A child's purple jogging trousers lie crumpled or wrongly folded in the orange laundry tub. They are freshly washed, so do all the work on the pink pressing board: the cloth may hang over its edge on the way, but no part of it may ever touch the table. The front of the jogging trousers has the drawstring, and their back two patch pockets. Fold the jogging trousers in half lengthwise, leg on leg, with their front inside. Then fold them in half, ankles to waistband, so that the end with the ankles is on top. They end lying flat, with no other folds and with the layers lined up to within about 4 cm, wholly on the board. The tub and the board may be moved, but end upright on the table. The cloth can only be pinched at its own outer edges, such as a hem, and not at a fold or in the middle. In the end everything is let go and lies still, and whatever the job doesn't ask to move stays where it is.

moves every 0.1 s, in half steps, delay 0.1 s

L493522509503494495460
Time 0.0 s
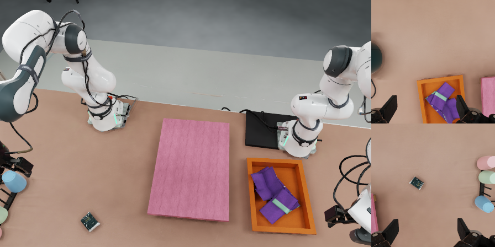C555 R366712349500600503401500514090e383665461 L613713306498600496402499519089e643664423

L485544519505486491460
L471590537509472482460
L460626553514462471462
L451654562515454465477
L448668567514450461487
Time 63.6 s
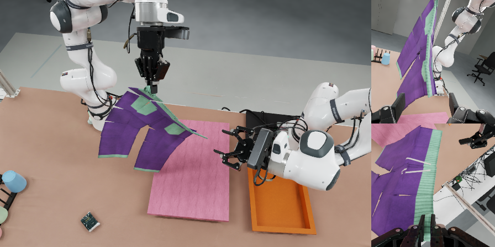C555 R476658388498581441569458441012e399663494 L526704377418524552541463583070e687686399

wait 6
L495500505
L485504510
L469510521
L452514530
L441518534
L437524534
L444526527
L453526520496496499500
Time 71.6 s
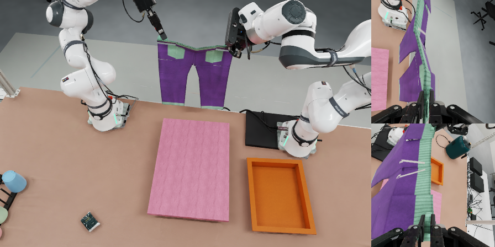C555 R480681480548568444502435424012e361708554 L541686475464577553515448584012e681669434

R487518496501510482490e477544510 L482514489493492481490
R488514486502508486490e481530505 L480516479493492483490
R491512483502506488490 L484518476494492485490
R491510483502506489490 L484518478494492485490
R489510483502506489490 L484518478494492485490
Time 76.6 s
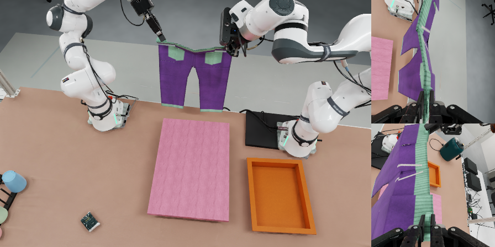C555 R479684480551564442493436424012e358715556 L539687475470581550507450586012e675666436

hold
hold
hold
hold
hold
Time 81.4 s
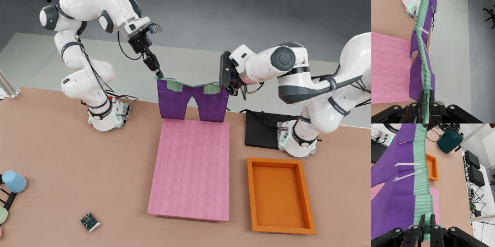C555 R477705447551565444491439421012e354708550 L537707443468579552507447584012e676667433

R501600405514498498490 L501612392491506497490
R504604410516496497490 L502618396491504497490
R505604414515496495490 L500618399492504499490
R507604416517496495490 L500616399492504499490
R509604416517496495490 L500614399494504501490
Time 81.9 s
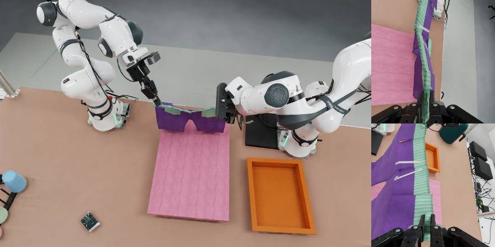C555 R474724428550569447491443418012e357697544 L536726425470580552506448585012e669665432

R510606413517496495490 L500612401494504501490
R512606413517496495490 L498612401
R512608413519496495490 L497610405
R517610414519496495490 L493608408
R519612414519496495490 L493608406
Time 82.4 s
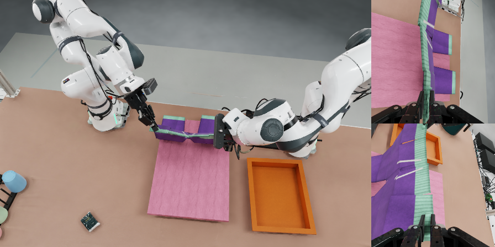C555 R471743410550572452491449415012e364680529 L535747406471582549507450586012e657663431

R521612414519498495490 L491608404
R521612414519498495490 L488602403
R522606411522498497490 L486600401
R522602409522500497490 L485598403
R521598405524500496490 L485598405
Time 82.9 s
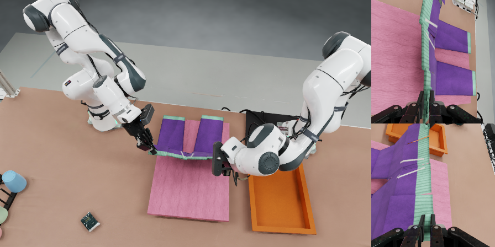C555 R469764395552575460492458410012e371666500 L534767390470582549506450586012e638663429

R521596403522500497490 L487596409
R521594401522502499490 L490594410
R521588401518502499490 L492586412504504499490
R523582401516500499490 L492580412504504501490
R523570403512500500490 L493570416504506501490
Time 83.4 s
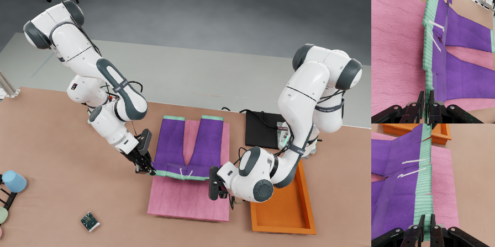C555 R467782381554579471491472405012e382663475 L531784374470583548505452587012e616670426

R523564403510500500490 L492562422505506503490
R522560407508502501490 L492554426505506503490
R520560410506502501490 L492550426505504505490
R519554416506500499490 L494542434507504505490
R516550421 L496538438507504505490
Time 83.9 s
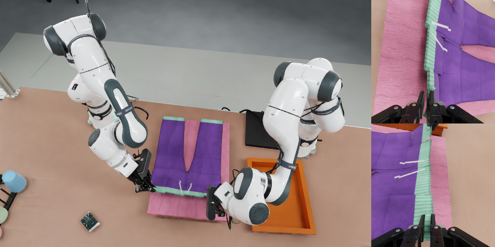C555 R467794367554581477491478403012e402666465 L530796361472583547506452588012e602679419

R518540432504500497490 L498530452507504505490
R517530445 L498524460505504505490
R522518462 L498512476505504505490
R524508476 L500504488505502507490
R526502486 L505504495505502505490
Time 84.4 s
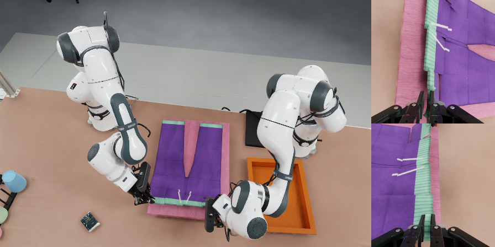C555 R466800358553582479491480402012e413670459 L528801353472583548506452587012e597686414

R525498490 L508504499505502505490
R523498490 L508504499505502505490
R519500491 L508504499505502505490
R513504494 L508504499505502505490
R508506497 L506502499
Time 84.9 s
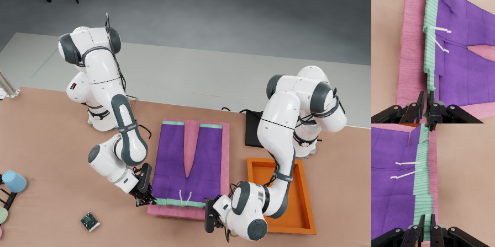C555 R468800357555581478491480402012e414671458 L529801352471582549507451587012e597686413

R502504500 L504502499
hold
hold
R498496500
R498496500
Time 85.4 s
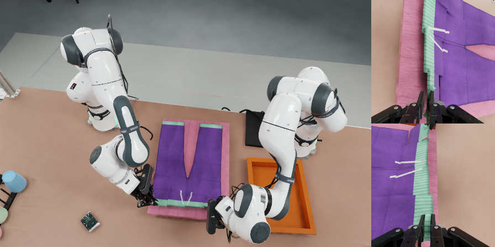C555 R469801356554581479491480402012e416672458 L529801352470581550508450586012e598686412

R500496502
R503496504
R503496504
R503496504
R500496502
R500496502
R500496502
R500496502502500500529 L500500498500500498528
R500496502502500500529 L500500498500500498528
R498496502502500500529 L500500498500500498528
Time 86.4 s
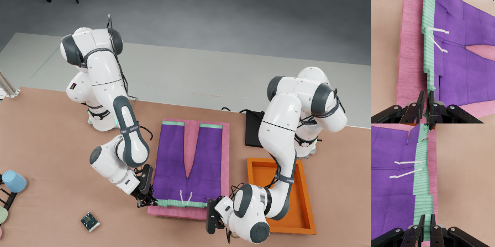C555 R469801356554581479491480402017e416672458 L529802352470581550508450586017e597687412

R498496502502500500517 L500500500500500500517
R498498502502500500505 L500498500500500500506
R498498502 L502496500
L500496500
L500496502
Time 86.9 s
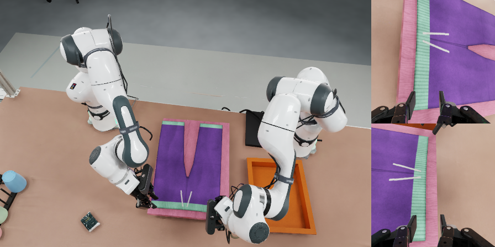C555 R469800356555581479491481402040e416672458 L529802352471581550508450586040e597687412

L500496502
L501498504
L501498504
L501498504
L501498504
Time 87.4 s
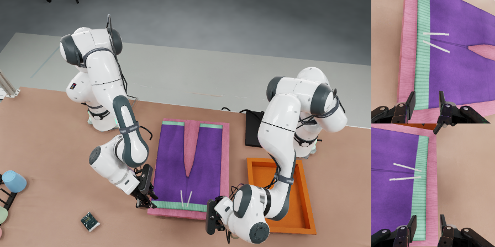C555 R469800356555581479491481402040e415672458 L529802352471581550508450586040e597687412

L501498504
R498496490 L501492492
R497490480 L501488480
R496480462 L496476460
R495470444 L489466441
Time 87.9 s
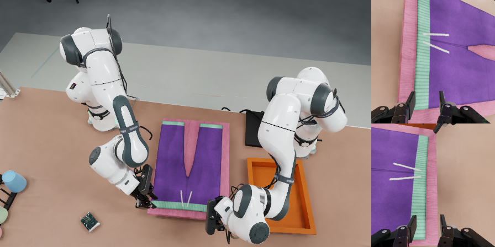C555 R468800356554582480491481402040e415672458 L529801351470581550509450586040e597687412

R496460490504524501500 L474462450497476492500
R499458543511548502500 L461462462491454483500
R502458603515564506500 L446464492484436478500
R510466612512550502500 L455474509487452484500
R505470623512542500500 L454466532485448484500
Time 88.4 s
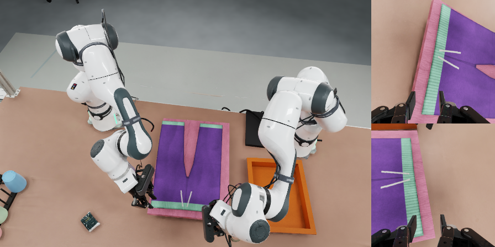C555 R467793356546584473470486406040e410669461 L522794343466585540488454588040e598686413

R499474608510536498500 L482478527490464489500
R486480591510536500500 L479474524487450484500
R492480586508534499500 L497482517492464487500
R496480576504528497500 L504488512492476491500
R494474604508544497500 L493482517490466487500
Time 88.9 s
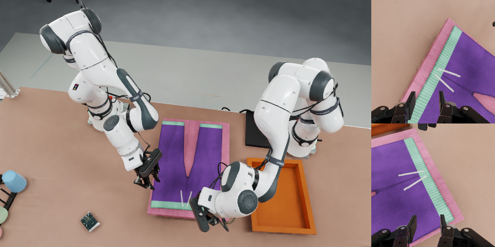C555 R469789373537587469448492415040e396664470 L513789348464590525462461584040e599681423

R491472633512560498500 L479480518485448482500
R487474662516576501500e464494666 L458474529480432477500
R484482693519586503500e467502698 L434476543480432477500
R476494718521592507500e466516720 L423484549480434479500
R469510736520592511500e459528725 L412506542481438481500
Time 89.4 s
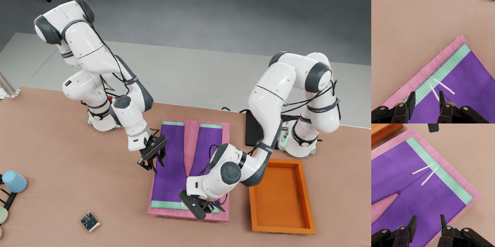C555 R473786392531589467427500432040e389662484 L504785353469595506431473567040e598679432

R462524741518590511500e450540719 L401528530479442481500
R459538735514584512500e446548693 L390548520479446481500
R460548719510576511500e444550659 L379562513476448479500
R468550695509566505500 L374570510476450477500
R484548677510558500500 L374572512476450477500
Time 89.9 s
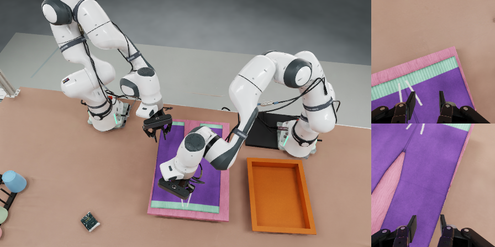C555 R470792433508595469403500474040e383667512 L485789365479597491409484539040e588688443

R497544658512550498500 L386564508478456479500
R505542647514544498500 L395556505479460481500
R509534620514534498500 L418544495483468482500
R514524601514526496500 L437536484486474486500
R519512570512514496500 L463524471488484490500
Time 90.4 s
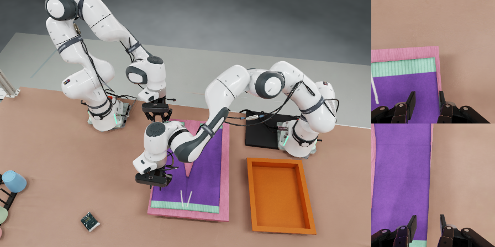C555 R466800458497596471400498505040e378671521 L466799373493598479401496515040e573709445

R520504551512508496500 L482514464491490493500
R520502539510502496500 L497508466493494495500
R520500535510502496500 L505504469493496497500
R520500533510500496500 L508502474495496497500
R520500533510500496500 L508504476495496497500
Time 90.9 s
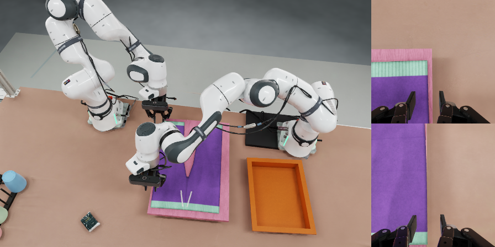C555 R467801462496596472400499510040e377671522 L461801372496597477401498511040e570718442

R517500530508498499500 L507506481
R512502522506498499500 L502506488
R506504513 L499508494
R501506506 L498506500
R500506502 L497504505
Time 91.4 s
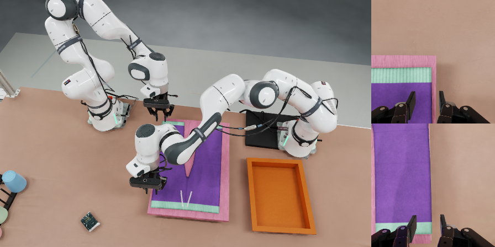C555 R469801466498597475401501510040e377671521 L463801369498597474400500509040e570718440

R500506500 L499500504
hold
hold
R503498495
R503498493
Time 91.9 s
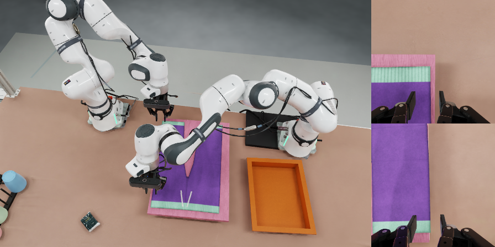C555 R468802467497597476401499510040e378671521 L462802369498597475400500509040e570719440

R503498493
R501498494
R499498494
R499498496
hold
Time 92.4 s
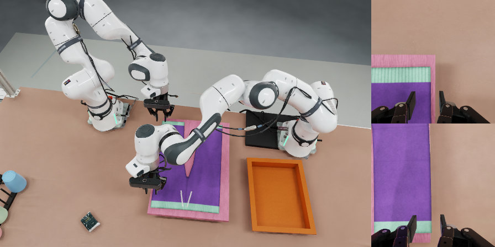C555 R469802466498597476400500510040e378671521 L462802369498597475400500509040e570719440

hold
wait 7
R500510498 L502512498
R500518498 L501520496
R499534496 L501534494
R497550496 L498546488
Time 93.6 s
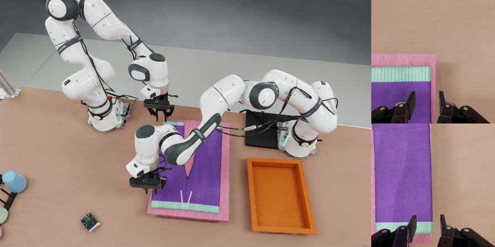C555 R469802466498597476400501510040e379670520 L462803369498597476400500509040e570719440

R493558497 L495550485
R492560499 L491552481
R494552501 L489546482494502501500
R494542503 L487538484494502501500
R494530503 L486524486494502503500
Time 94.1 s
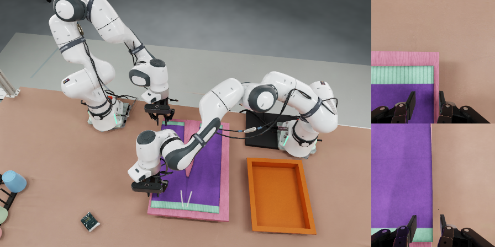C555 R470809465499597476400501509040e386668517 L464810369499597477400501508040e569721439

R494520503 L484514486494502503500
R495514505 L484508488494502503500
R496510503 L484508488494502503500
R496510503 L484508488494502503500
R496510503 L484508488494502503500
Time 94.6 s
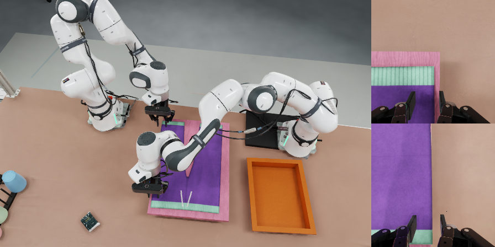C555 R469811465498597477400500508040e389668515 L464811368499597477400501508040e569722438

R496510503 L486508490
R496508503 L489506492
R496504501 L493504493
R496502499 L497500494
L499496496
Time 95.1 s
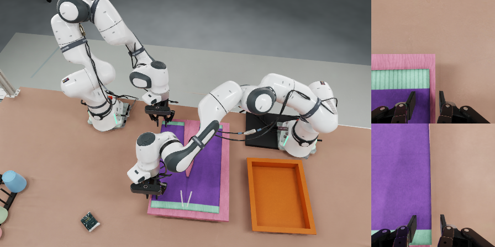C555 R469812465498597476400500510040e390668515 L462813367498597475400500510040e568724438

L502496498
L502496502
L503498504
L503500504
L503500504
L503500504
L503500504
L503500504
R500498500500500500460 L503500504502500500460
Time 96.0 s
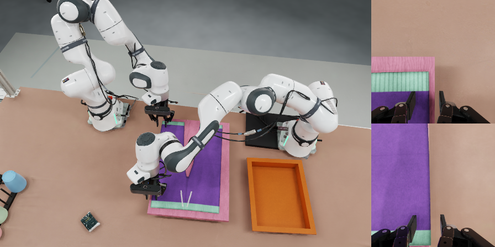C555 R469812465498597476400500510040e390667515 L462812366498597474400500509040e568724438

R500498500500498500460 L503500504502500500460
R500498500500498500462 L503500504502500500461
R500498500500498500478 L503500504502500500477
R500500502500498500489 L503500504502500500488
R500500502500498502489 L503500504502500500488
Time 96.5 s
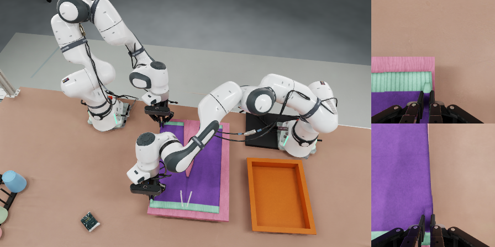C555 R469812465498597476401500510012e390667514 L462812366498597474400500509012e568724438

R500500502500498502489 L503500504502500500488
L503500504
L501500504
L501500504
hold
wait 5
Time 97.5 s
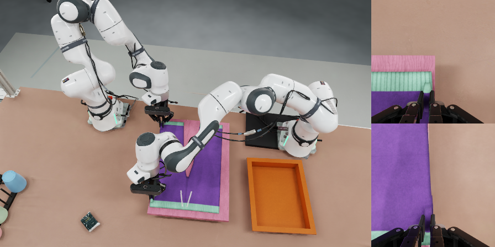C555 R469812465497597476400500510011e390667514 L462812367498597475400500509012e568724438

R504484501 L502484502
R508470501 L504468501
R512440500 L508440501
R516412497 L512416498
R529388491495500495490 L526396496
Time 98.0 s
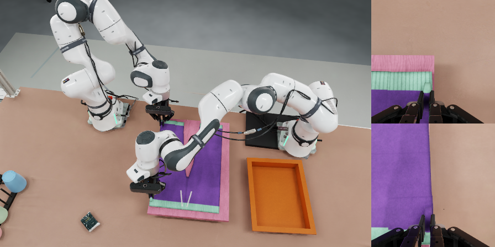C555 R469809466495597478400497509011e388668515 L461808367497597475400499509012e569722438

R539374490493500493490 L539388494
R553374490493502493490 L562390492
R561378490495502495490 L578396492495502495490
R575394490498502511490 L596410491497502509490
R585408484500500526490 L606420493498504525490
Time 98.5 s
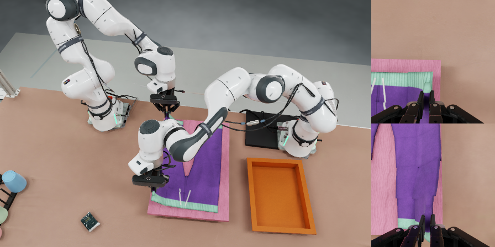C555 R478790466496597476400498509011e381670519 L467788367496597476400497507012e575707442

R598424480503502544490 L616434494499504543490
R606452491509506553490 L630448502503504554490
R601474500515510540490 L606472517504506540490
R595480523525508528490 L605482526508508547490
R582486521526510522490e611508182 L563484524506508536490
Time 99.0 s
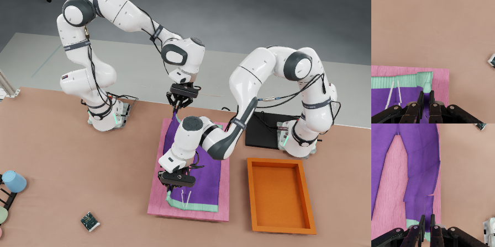C555 R489776461469590469405470508011e401667505 L485777362472593475404473506012e592683448

R565500516519510519490 L531482515502506526490
R578506520517510530490 L536472512502506536490
R567520526517510528490 L513466506497506533490
R568520530513510532490 L522464499496506537490
R567514528512508535490 L530462497498504539490
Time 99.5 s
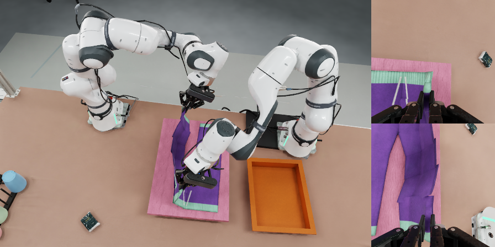C555 R499773459453585475412453508011e419672464 L496779365455587478411455506012e606672444

R552502522508506523490 L517456493497504531490
R540498522506506513490 L507456491495504521490
R526496520503506504490 L492452489496504513490
R514492514 L482454487493504509490
R510492513 L480460487493502507490
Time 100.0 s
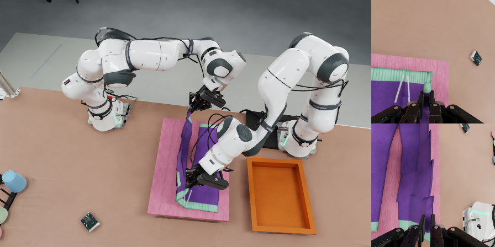C555 R505775461441578480419441507011e436685455 L501778366445581481417445505012e614669439

R508494513 L482466487493502507490
R506498513 L482470487493502505490
R502500512 L486476488495502505490
R501502508 L490484489
R499502504 L495494495
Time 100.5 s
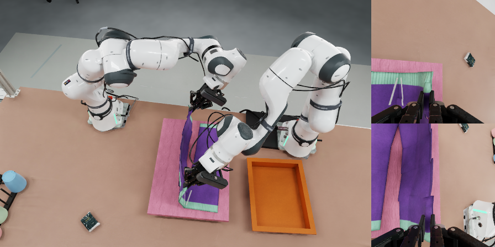C555 R507774462442579479419442509011e436685455 L499774365442579479418443508012e615668438

hold
L500504500
L500504502
L500504500
L502504500
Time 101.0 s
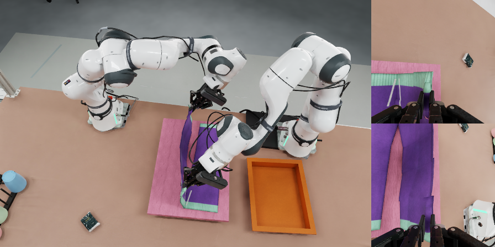C555 R507774462442579479419442509011e437685455 L499773364442579478419442508012e615668438

L502504500
L502504500
L502504500
L502504500
L500504500
L500504500
